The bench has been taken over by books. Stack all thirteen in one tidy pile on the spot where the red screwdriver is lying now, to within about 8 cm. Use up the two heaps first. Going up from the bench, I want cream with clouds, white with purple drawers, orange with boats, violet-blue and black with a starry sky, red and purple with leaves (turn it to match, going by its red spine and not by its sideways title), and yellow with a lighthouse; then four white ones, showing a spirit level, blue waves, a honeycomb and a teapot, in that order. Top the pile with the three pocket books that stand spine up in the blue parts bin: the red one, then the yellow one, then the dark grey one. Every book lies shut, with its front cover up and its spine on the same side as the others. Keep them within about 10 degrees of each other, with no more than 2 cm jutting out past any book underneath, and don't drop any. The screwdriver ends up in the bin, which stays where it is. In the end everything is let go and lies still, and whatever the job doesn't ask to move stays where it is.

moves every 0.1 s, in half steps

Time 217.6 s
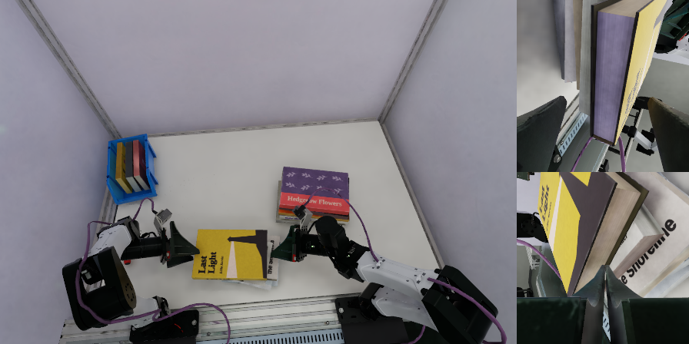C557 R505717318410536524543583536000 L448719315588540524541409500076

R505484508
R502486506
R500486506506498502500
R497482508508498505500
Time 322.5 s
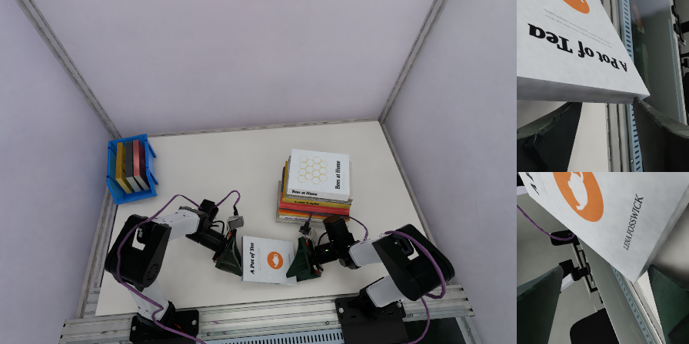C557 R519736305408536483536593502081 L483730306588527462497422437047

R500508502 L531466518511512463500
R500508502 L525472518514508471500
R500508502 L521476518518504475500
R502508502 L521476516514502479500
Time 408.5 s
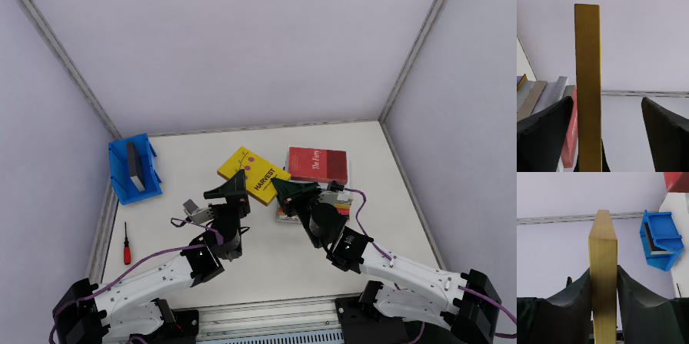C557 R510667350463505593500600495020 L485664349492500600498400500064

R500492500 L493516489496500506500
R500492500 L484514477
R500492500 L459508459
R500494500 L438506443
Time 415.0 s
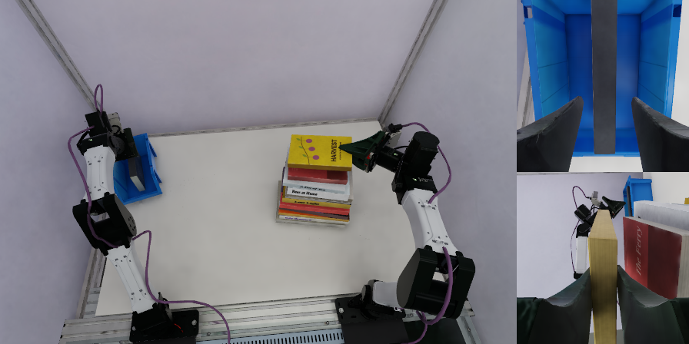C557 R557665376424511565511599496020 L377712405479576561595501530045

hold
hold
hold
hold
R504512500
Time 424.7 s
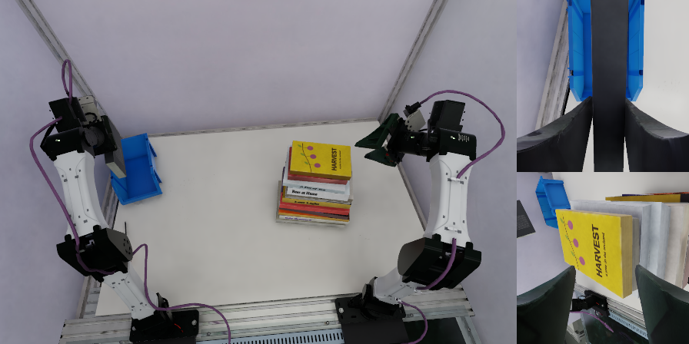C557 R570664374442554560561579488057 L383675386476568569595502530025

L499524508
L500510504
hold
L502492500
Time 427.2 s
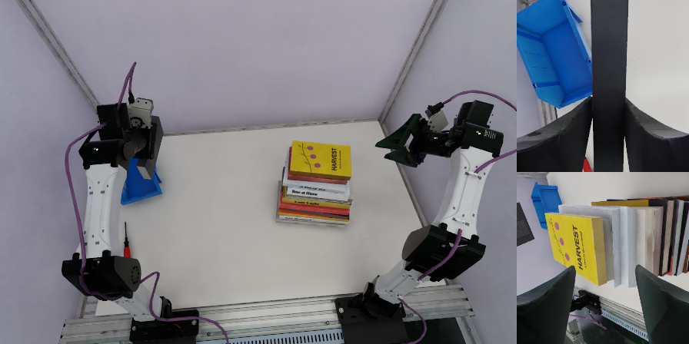C557 R584663373444555562562578488057 L416670381495563577597521489025

R490492493 L573458493518532525490
R490492493 L565464493516528523490
R490492495 L571462493516530523490
R492496497 L575460495518530525490
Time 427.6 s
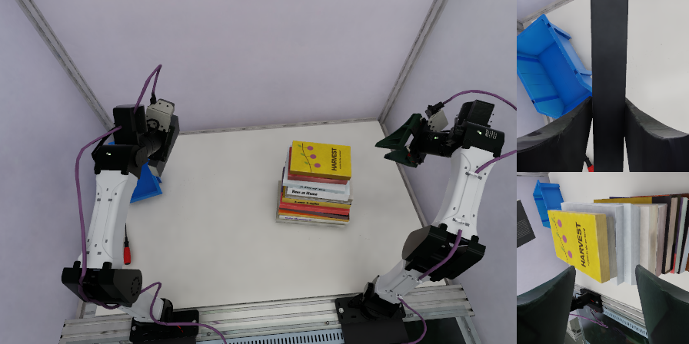C557 R583662372443554561561578488057 L428667379502560580592529475025

R494500500 L566464497518526523490
L573464493520528524490
L573464493520528524490
L565462495520524522490
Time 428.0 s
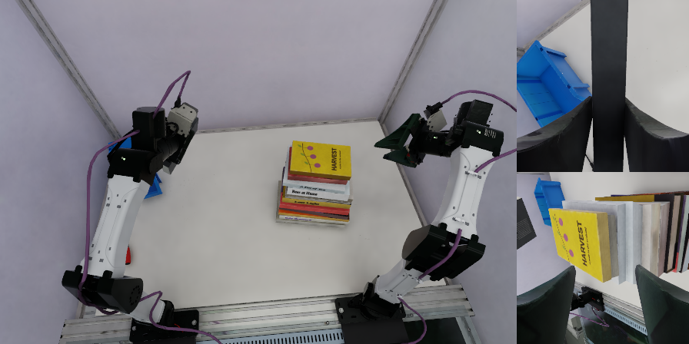C557 R582662372442554560560579488057 L441665377510557582585538463025

L571460495522526522490
L575460495524528524490
L566462497522524522490
L573462495524526522490
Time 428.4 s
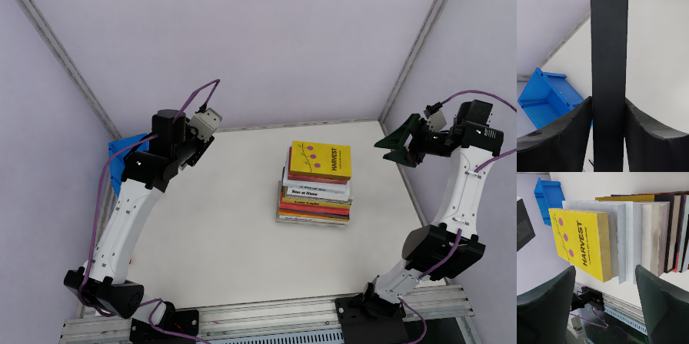C557 R582662372442554560560579488057 L454662375518553583575547453025

L574460497526526522490
L568462497527524520490
L574462497527524520490
L576462498529526520490
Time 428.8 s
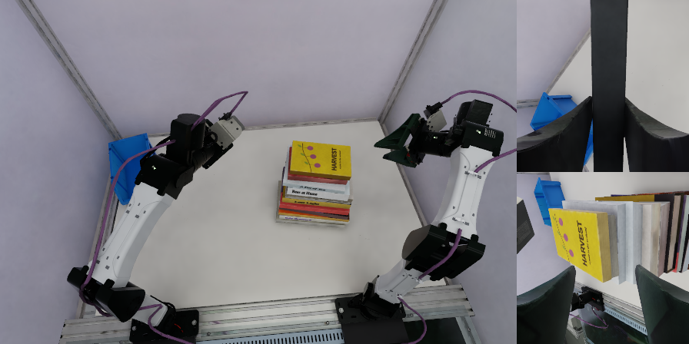C557 R582662372442554560560579488057 L466660373526549583563557446025

L570462499527522518490
L576464500529524518490
L580468502529524518490
L576472504529522518490
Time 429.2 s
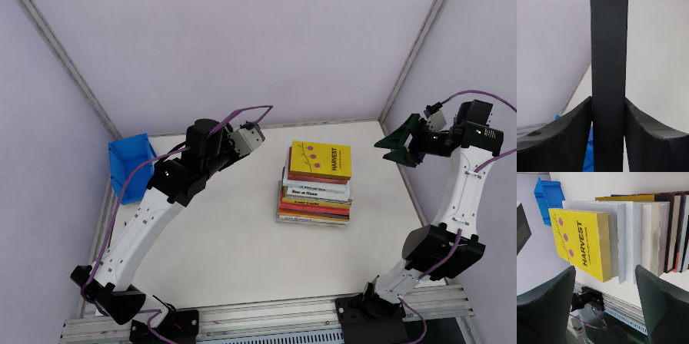C557 R582662372442554560560579488057 L478656370535544583551566444025

L584478506529524518490
L588484508527524518490
L583490512525522518490
L590494509527522518490
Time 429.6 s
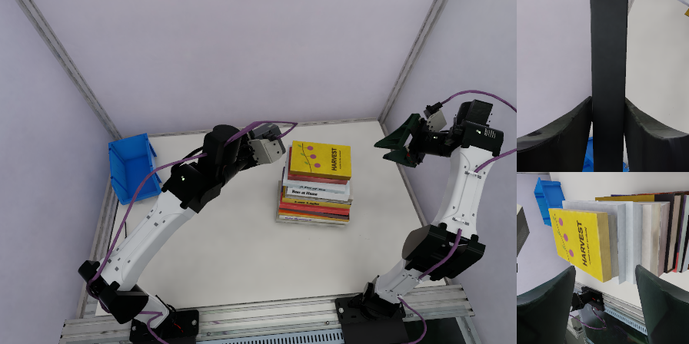C557 R582662372442554560560579488057 L490655368544540581538574444025

L594488507529524518490
L588480506531522514490
L592480505533522514490
L594480505533522514490
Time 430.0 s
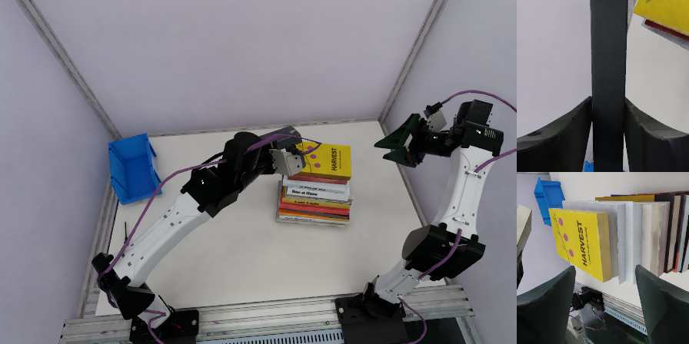C557 R582662372442554560560579488057 L503655366551536578524581446025

L590478507533522512490
L594480503535524511490
L596476503537524509490
L590472501536522507490
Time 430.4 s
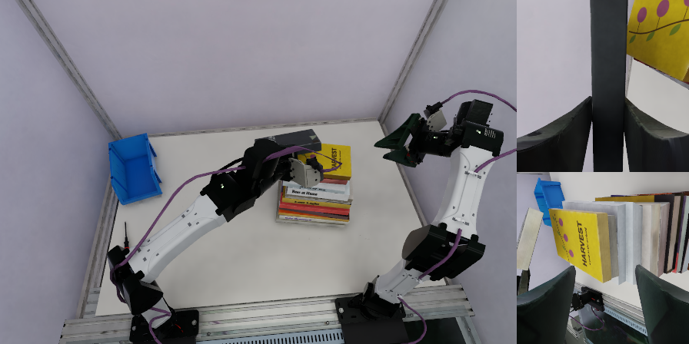C557 R582662372442554561560579488057 L516657365558532575512588453025

L594478499536524507490
L588486498534524506490
L582484500534522504490
L570480499530520502490
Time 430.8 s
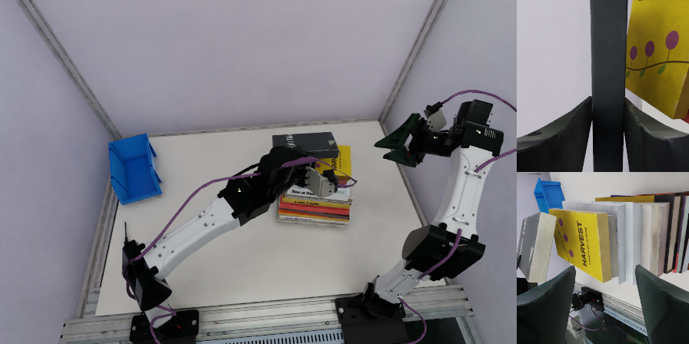C557 R582662372442554561560579488057 L526658364564528571503592462025

L560486498528518500490
L552494500524516500490
L546498499522514500490
L542502499518512499490
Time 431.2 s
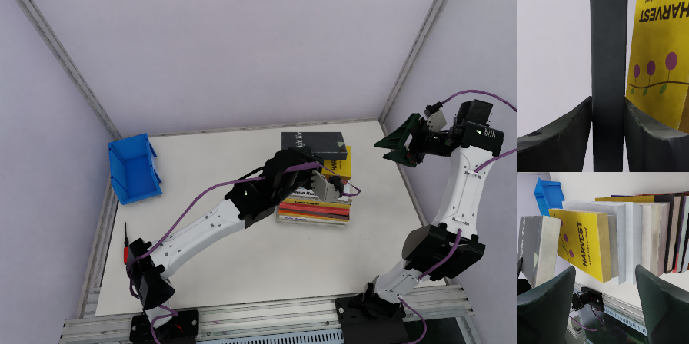C557 R582662372442554561560579488057 L531658364568524569499595469025

L540504499518512499490
L540502497516512499490
L538502497516510499490
L538502497516510499490
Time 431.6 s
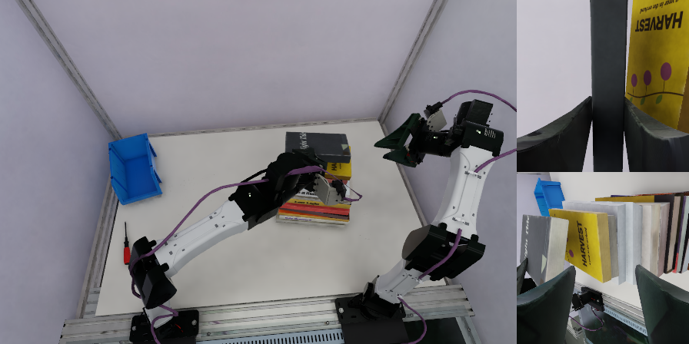C557 R582662372442554561560579488057 L534659364570522568497596472025

L532500496514508499490
L528498498512508499490
L522496500510506497490
L520494499510506497490
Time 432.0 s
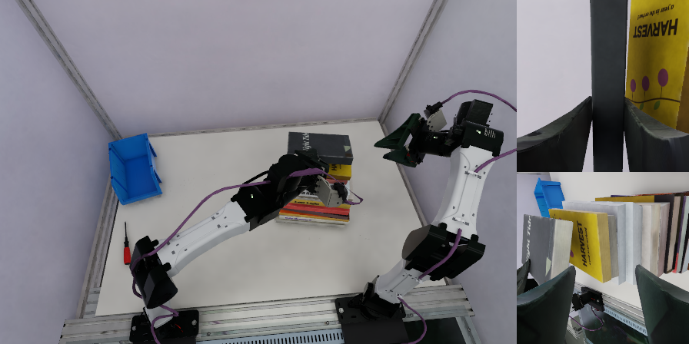C557 R582662372442554561560579488057 L535660364571521567496596474025

L520494499508504497490
L520496499508504497490
L518494499508504497490
L514496499506504498490
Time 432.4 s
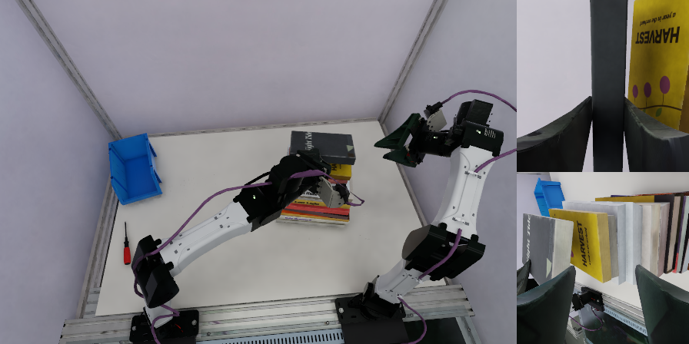C557 R582662372442554561560579488057 L537660364572519567497597476025

L506496498
hold
hold
hold
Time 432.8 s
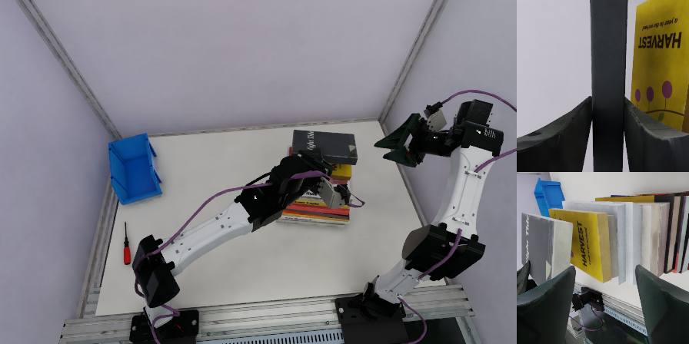C557 R582662372442554561560579488057 L538659364573517566497598478025

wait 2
L500514496
L501526490
L501532490
L499526492
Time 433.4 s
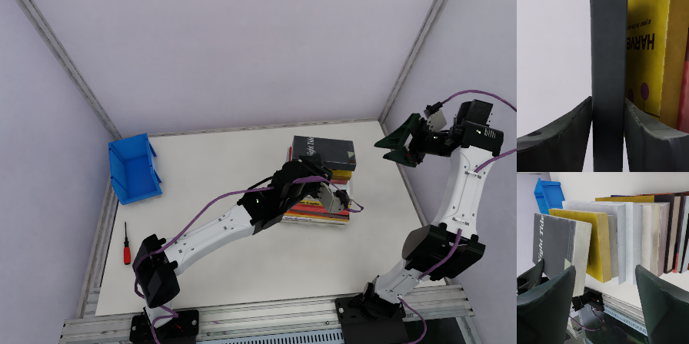C557 R582662372442554561560579488057 L539666363573520565494597476025

L496508496
L494504498502498494490
L492502497
L492500497
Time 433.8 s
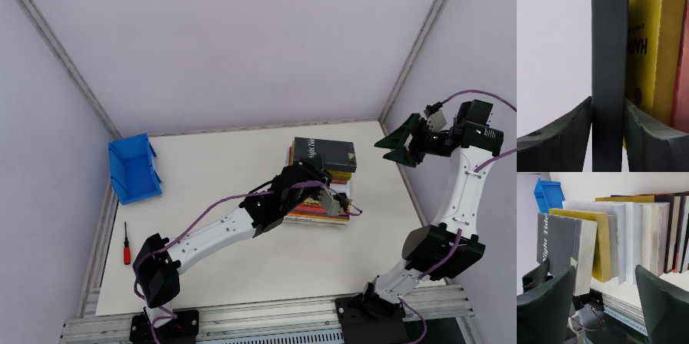C557 R582662372442554561560579488057 L539667363574517565496598479025

L490500495496496500523
L490500495496496500523
L490502495496496500522
L488504495494498500500
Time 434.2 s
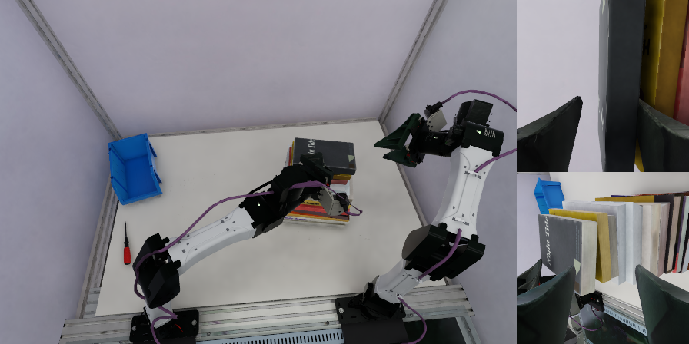C557 R582662372442554561560579488057 L540667363574516565497598480047

L490504495494498500500
L490502495
L490496497
L492496499482500503516
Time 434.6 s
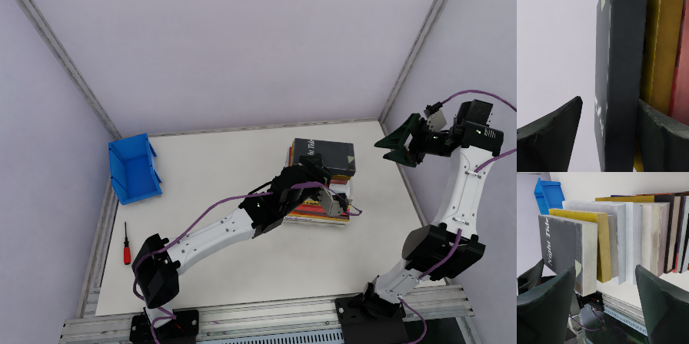C557 R582662372442554561560579488057 L539667362574517565498597478049

L496496502466502506516
L498496506453502509511
L501508510443504510500
L505536514439504516500
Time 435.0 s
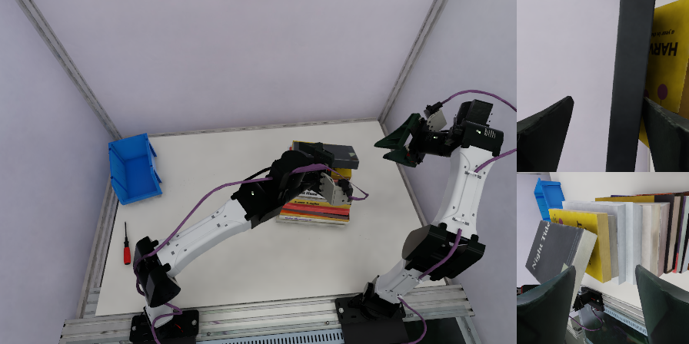C557 R582662372442554561560579488057 L538656362575523562501593464063

L507570517432502523500
L504588498444502526500
L499590480458504523500
L492590465470504522500
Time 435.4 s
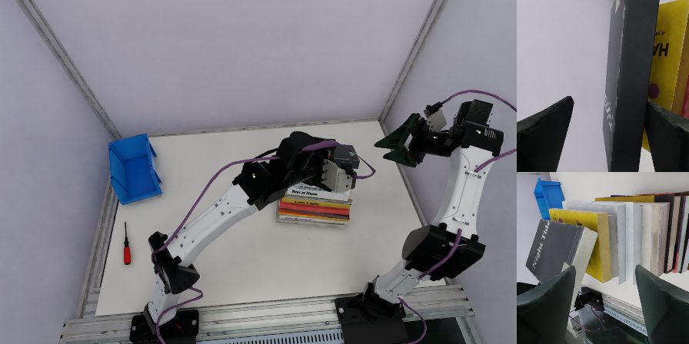C557 R582662372442554561560579488057 L539659362573539556497584445063

L492568465481502515500
L493542459487502509500
L491514457494502504500
L491478463
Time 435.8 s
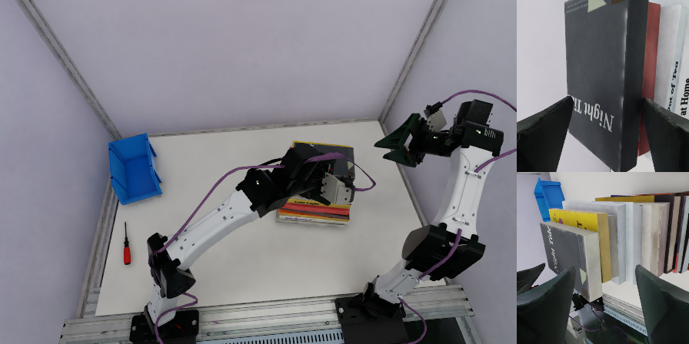C557 R582662372442554561560579488057 L538667356571547552492579439063

L492458469
L494454475
L494460475
L493486483497498508500
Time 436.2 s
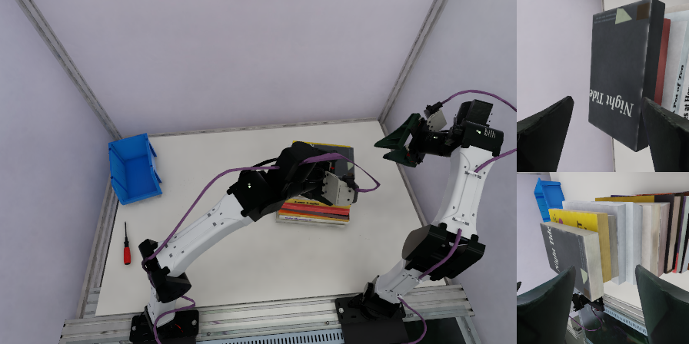C557 R582662372442554561560579488057 L538655351574541553496582442063

L494514494495498512500
L496538502493498516500
L496540504493500514500
L500534506493500512500
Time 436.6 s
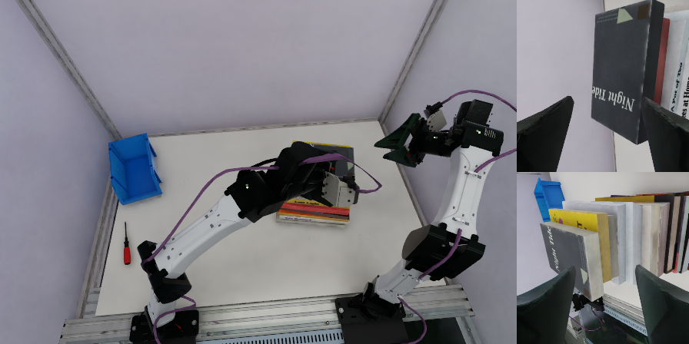C557 R582662372442554561560579488057 L537655350574542553495581442063

L502532506493500510500
L502530506495500510500
L503528508495500508500
L505526508496500506500
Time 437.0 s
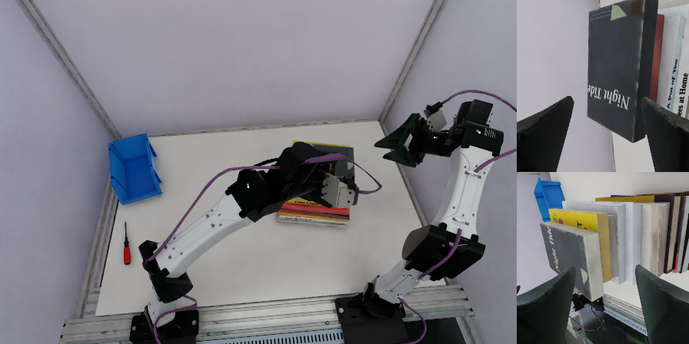C557 R582662372442554561560579488057 L537657350572545552493580440063

L504518506
L502504504
L500494500
L500490500
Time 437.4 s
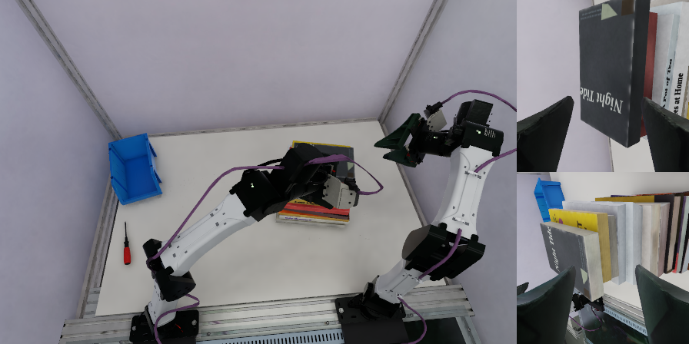C557 R582662372442554561560579488057 L537659350571547552491579439063

L500492500
L500492500
L500492500
L500492500
L500494500
L500494500
L500494500
L506504494512500497500
L515512489522500496500
L519522485530500496495
L521508484539498493495
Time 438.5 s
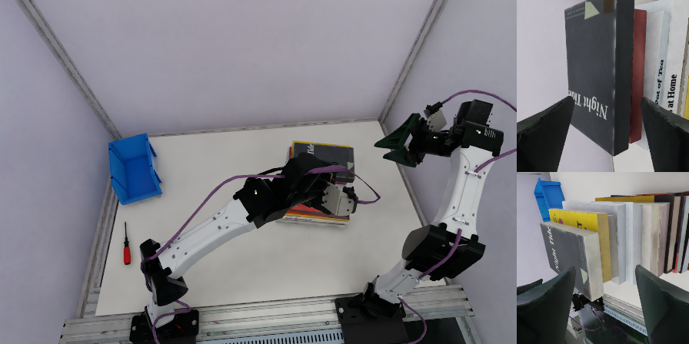C557 R582662372442554561560579488057 L538666350571546553490582443060

L527492482545498487494
L525486486547496487500
L516474503537494487500
L509466521527494488500
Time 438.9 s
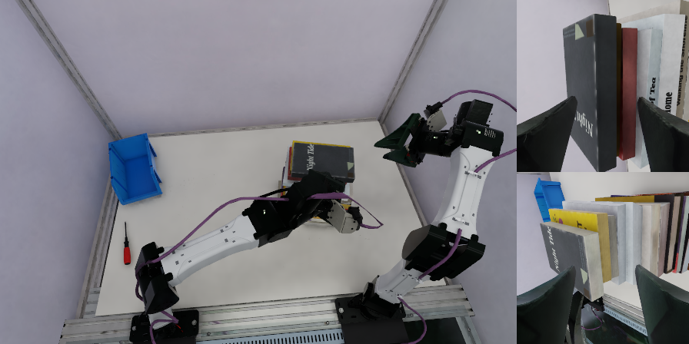C557 R582662372442554561560579488057 L543669347573535559491590457057

L502464532519494491500
L497478536512494495500
L498488528508494499500
L500492528506496498500
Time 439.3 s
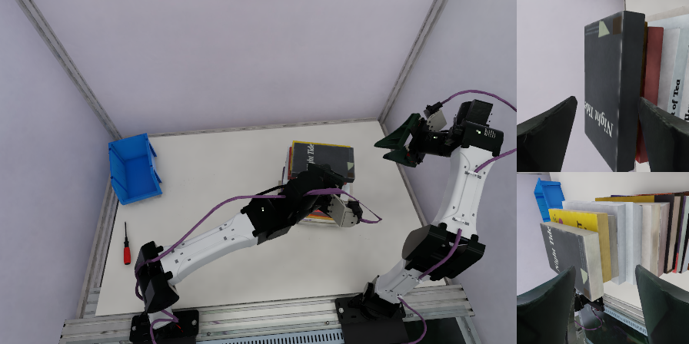C557 R582662372442554561560579488057 L542665351573530561495592461057

L504498524
L505506518
L507510521
L507508521
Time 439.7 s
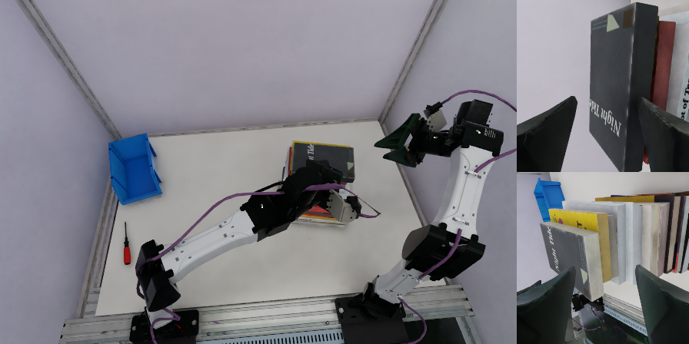C557 R582662372442554561560579488057 L542664353573529562496592462057

L509508517
L507506519
L504508522
L504508522
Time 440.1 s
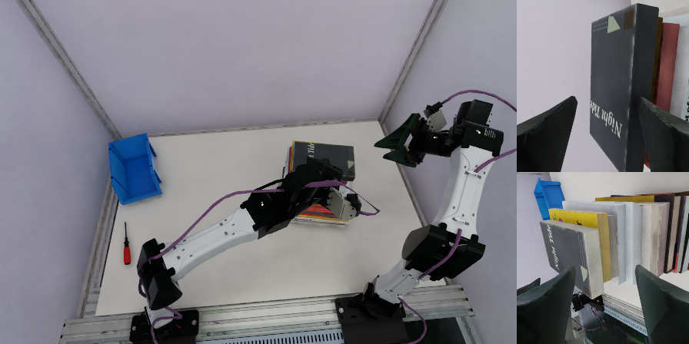C557 R582662372442554561560579488057 L542664354573529562496592462057

L505510520
L505510514
L505510512
L503510510
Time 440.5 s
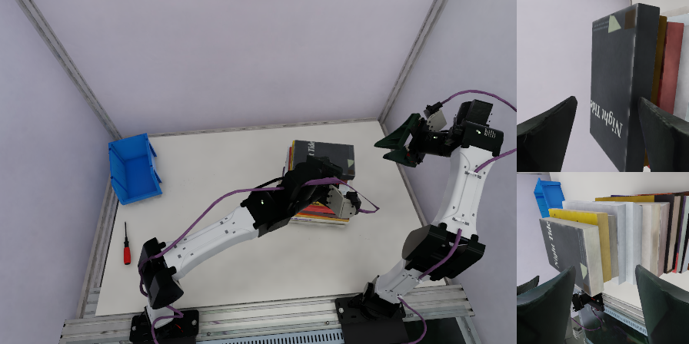C557 R582662372442554561560579488057 L542664355573528562496592462057

L503512510
L501510510
L501508508
L500502506
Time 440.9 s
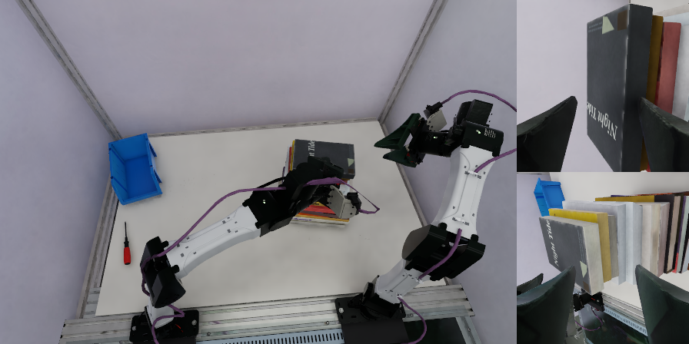C557 R582662372442554561560579488057 L543665356573529562495592462057

L498498504
L498496502
L498496502
L498496502
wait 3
L494490477
L485484455500498500500
L465482435496492500500
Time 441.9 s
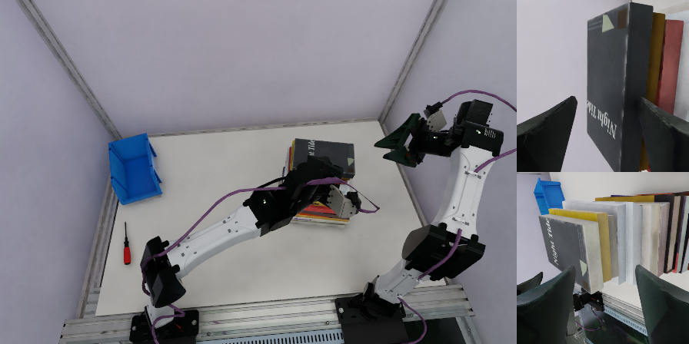C557 R582662372442554561560579488057 L542665356572529563495593463057

L440480421492486497500
L428476413488484495500
L413488429482478495500
L401510451476474494500
